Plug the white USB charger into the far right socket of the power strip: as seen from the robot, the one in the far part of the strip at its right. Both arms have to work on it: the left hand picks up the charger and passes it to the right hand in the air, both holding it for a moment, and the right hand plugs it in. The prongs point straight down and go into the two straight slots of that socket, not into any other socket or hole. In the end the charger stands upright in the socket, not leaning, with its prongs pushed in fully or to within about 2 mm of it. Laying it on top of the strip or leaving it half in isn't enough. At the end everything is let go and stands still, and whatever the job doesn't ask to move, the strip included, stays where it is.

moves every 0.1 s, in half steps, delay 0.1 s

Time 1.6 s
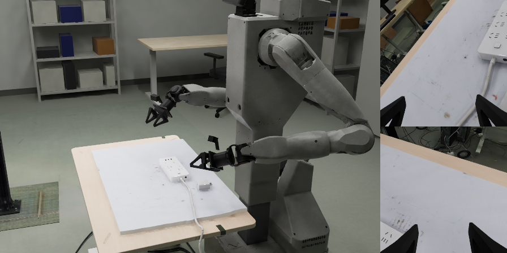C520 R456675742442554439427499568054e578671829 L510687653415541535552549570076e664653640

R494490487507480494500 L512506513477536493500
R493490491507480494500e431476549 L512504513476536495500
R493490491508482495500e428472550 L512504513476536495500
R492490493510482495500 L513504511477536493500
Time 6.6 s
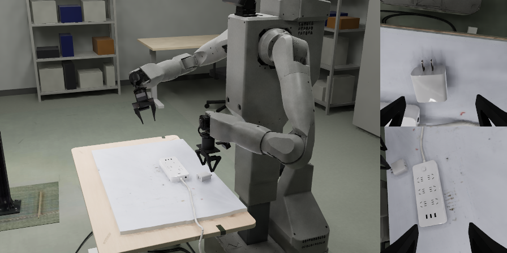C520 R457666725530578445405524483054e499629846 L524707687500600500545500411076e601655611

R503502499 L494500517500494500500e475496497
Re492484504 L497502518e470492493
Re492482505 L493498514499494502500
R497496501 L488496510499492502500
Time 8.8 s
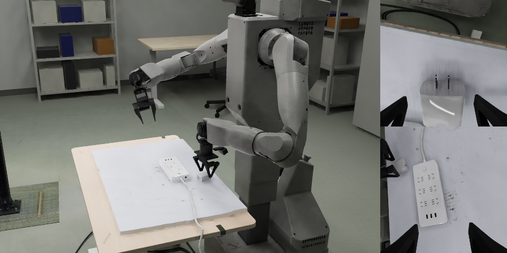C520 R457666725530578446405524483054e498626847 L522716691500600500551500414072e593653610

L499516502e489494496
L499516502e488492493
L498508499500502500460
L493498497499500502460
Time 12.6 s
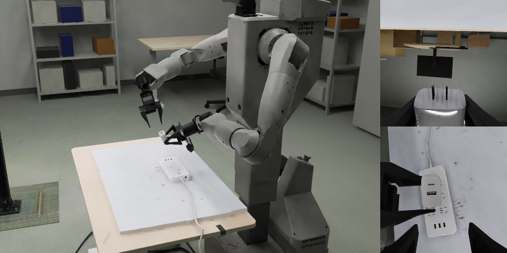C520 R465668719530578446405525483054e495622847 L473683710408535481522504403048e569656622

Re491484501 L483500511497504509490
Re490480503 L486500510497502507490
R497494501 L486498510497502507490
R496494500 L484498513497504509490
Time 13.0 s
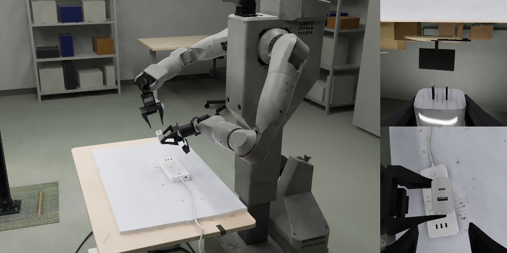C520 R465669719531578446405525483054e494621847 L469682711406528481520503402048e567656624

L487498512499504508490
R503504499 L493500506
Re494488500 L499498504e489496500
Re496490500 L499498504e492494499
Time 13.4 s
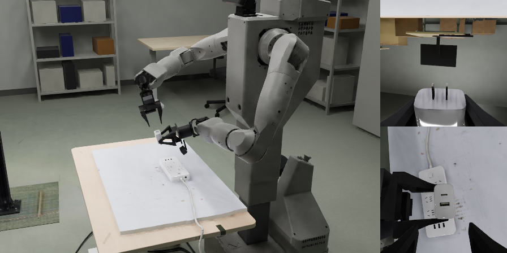C520 R465668719530578446405525483054e494620847 L468683712405525482519503402048e566656625

L499496504
hold
hold
R502504501
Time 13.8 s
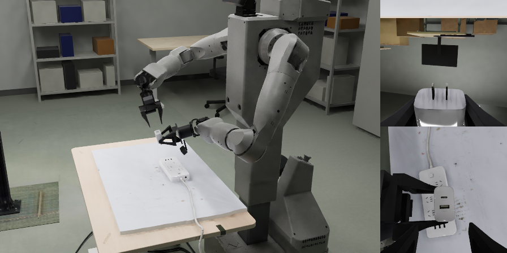C520 R465668719530578446405525483054e494619847 L468683713405525483518503402048e565656625

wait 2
R506518489
R511532481
R516532480
R518532481
R510528485
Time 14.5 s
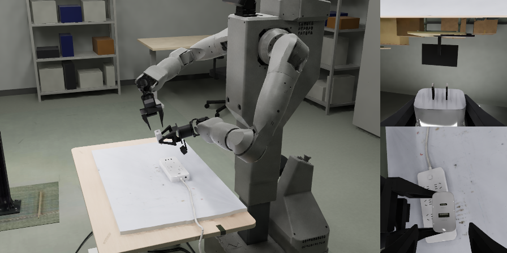C520 R467672716530578445405524483054e493621846 L468683713405525483518503402048e565656625

R505524487e490500488
R507520488e489494489
R504512489
R497504490
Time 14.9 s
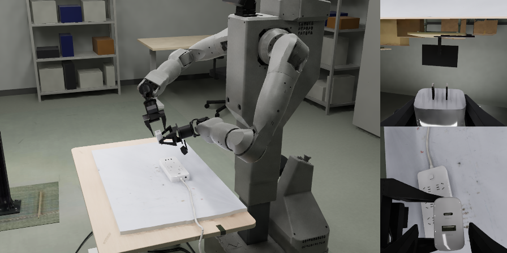C520 R469677715530579446405525483054e493622844 L468683713405525483518503402048e565656625

R501508492500500500493
R503512491501500498493
R502514490
R501510492500500500460e492494493
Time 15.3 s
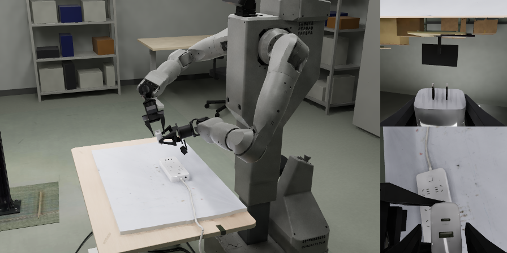C520 R469678713530578446405525483047e492622843 L468683713405525483518503402048e565656625

R500506496500500500460e493490497
R498500499500500500468
R500498500501500498473
R502500501501500498473
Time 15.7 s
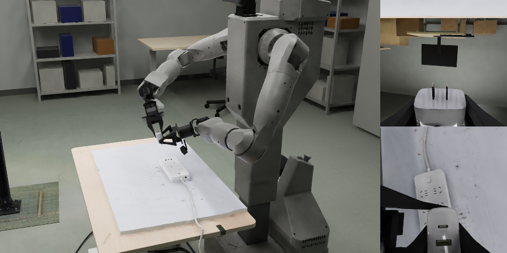C520 R469679712530579446404524483028e491622842 L468683713405525483519503402048e565656625

R503500499501500498474
R503500499
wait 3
L498500499500500500525
L498500499499500502525
L500500500500500500523
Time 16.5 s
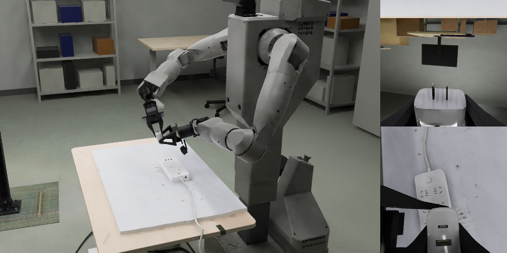C520 R470679712531578446405526483028e491622842 L468682713404523483518503402067e565656625

R496502500 L503504499501498498505
L503506499
L501504498
hold
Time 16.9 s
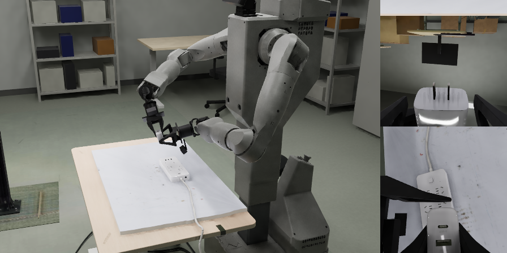C520 R470679712531578446405526483028e491622842 L468682713404524483518503402071e565656625

L525496503
L548490507
L558490511514504490500
L559500509529506481500
R519516511497496507490 L554506492532504478500
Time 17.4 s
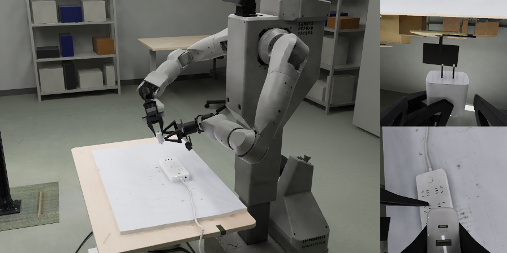C520 R470679712531579446405525483028e491621843 L475680716405528486517509402071e568656623

R537530522493492512490e518486532 L549502484533502480500
R545542528493490514490e522488534 L550510480533504480500
R537548527495490513490 L550516476534504478500e571490458
R517538513494490517490 L546522468532504478500e574484455
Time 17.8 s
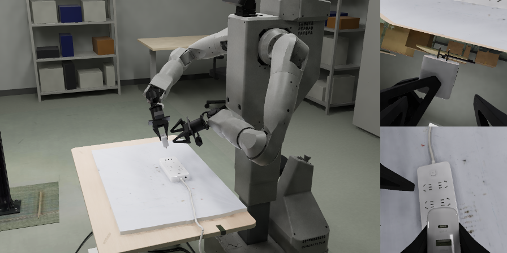C520 R475686716526579445404516477028e494620847 L484680714410544498516530406071e577654616

R513534505492490516490 L545524465532502478500
R513530500493490514490 L545528465532504478500
R511528500493490514490 L539524465531504480500
R508518501495494509490 L522516470518500487500
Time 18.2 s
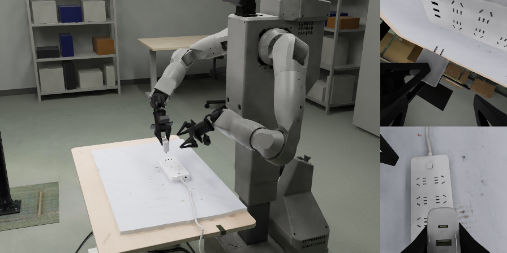C520 R476692717520579442404503471028e496621849 L492684710418556514519549415071e589650608

R508512501 L519516473514500490500
R504508501 L517514483517502489500
R503508499 L520514482518502487500
R503508499 L515514476512500492500
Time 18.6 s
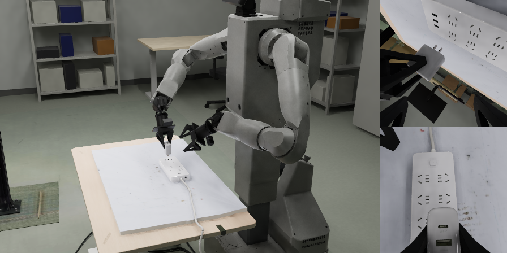C520 R478695717520579442405501469028e497622849 L496687706423560523523559423071e596646602

R502512501 L509508486506500496500
R500514500 L507506494
R500514500 L503504499
R503512499
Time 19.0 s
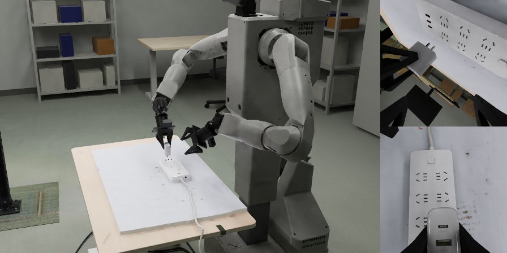C520 R477697717519579441405500469028e497623849 L497688703424561524524560424071e599643600

R505512498
R503512499
R501506498
hold
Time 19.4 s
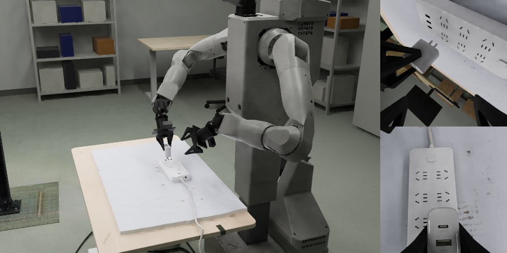C520 R478699717519579441405500469028e498623849 L497688703424561524524560424071e599643600

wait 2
R501502498
R501506498
R501508498
R503510499
R505510498
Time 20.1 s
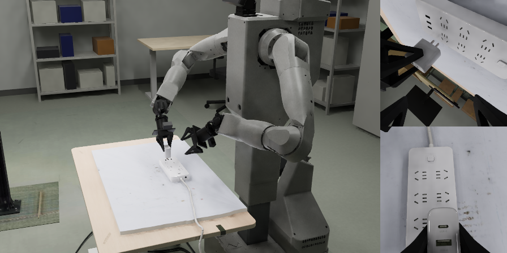C520 R478700717519579441405500469028e498624848 L497688703424561524524560424071e599643600

R503508499
R503508499
R501508498
R503508499
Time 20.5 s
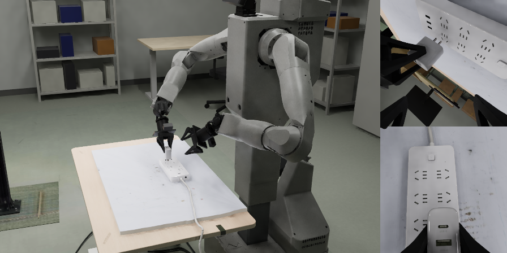C520 R478701717519579441405500469028e498624848 L497688703424561524524560424071e599643600

R503508499
R503506499
R500506500
R502504501
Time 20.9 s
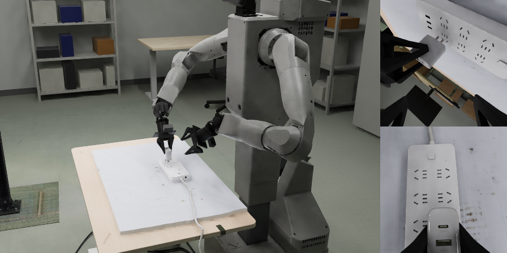C520 R479703717519579441405500469028e498625848 L497688703424561524524560424071e599643600

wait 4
R500502500
R503506499
R503508499
R504508500
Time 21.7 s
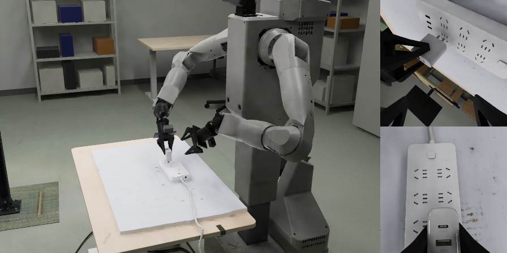C520 R479703717519579441405500469028e498625848 L497688703424561524524560424071e599643600

R503506499
R500506500
R500506500
R500506500
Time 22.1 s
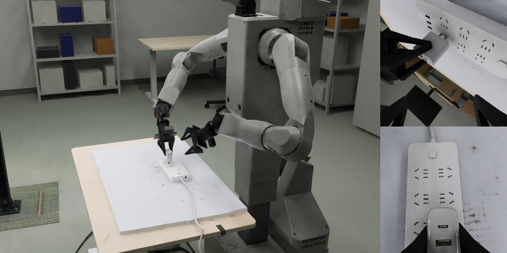C520 R479705717519579441405500469028e498626847 L497688703424561524524560424071e599643600

R502506501
R502508501
R503506499
hold
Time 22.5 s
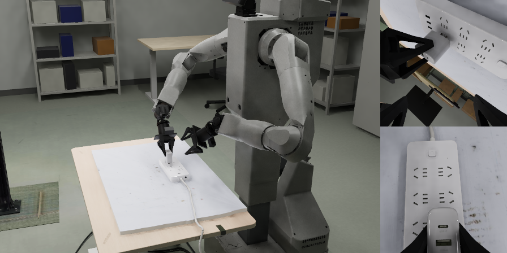C520 R479706717519579441405500469028e498626847 L497688703424561524524560424071e599643600

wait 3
R499506502
R499510502
R500512500
R500512500
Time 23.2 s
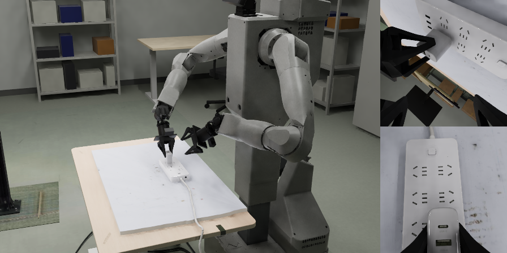C520 R479707717519579441405500469028e498627847 L497688703424561524524560424071e599643600

R500512500
R500512500
R500508500
R502508501
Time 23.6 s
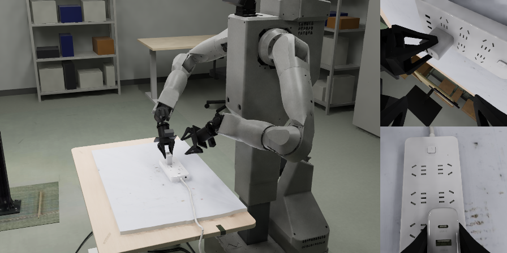C520 R479708716519578441405500469028e498627846 L497688703424561524524560424071e599643600

R501508503
R501508503
R499506502
R500506500
R502506501
R502506501
R500506500
R500506500
R502506501
R502506501
R500506500
R500504500502500501514
R502500501502500501514
R502500501502500501528
R499498502500500500519
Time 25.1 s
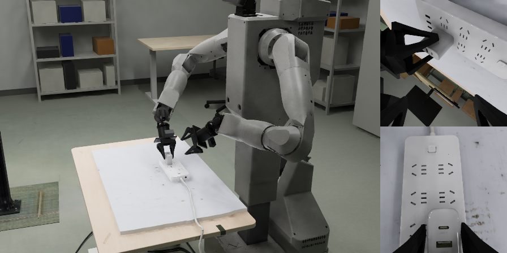C520 R480709716519579441405500469042e498628846 L497688703424561524524560424071e599643600

R497496501500500500510
hold
hold
hold
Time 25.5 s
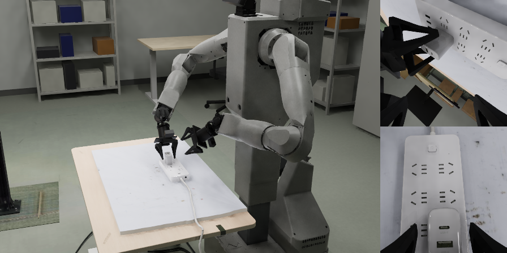C520 R480709716519579441405500469056e498627847 L497688703424561524524560424071e599643600

hold
R497476507
R495456513
R492428527
R483406534
R480398537
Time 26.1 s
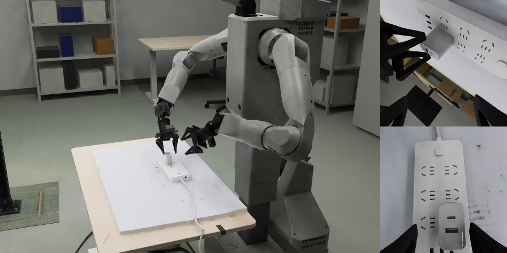C520 R480701720521579442405501468056e499623850 L497688703424561524524560424071e599643600

R482406538
R491446524
R497478509e508496512
Re506508502
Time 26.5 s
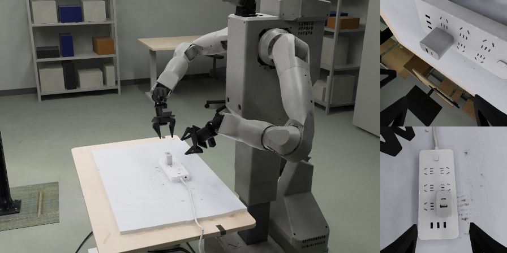C520 R476685725519579441405499469056e500615857 L497688703424561524524560424071e599643600

R513510500
R510506502
R504502500
hold
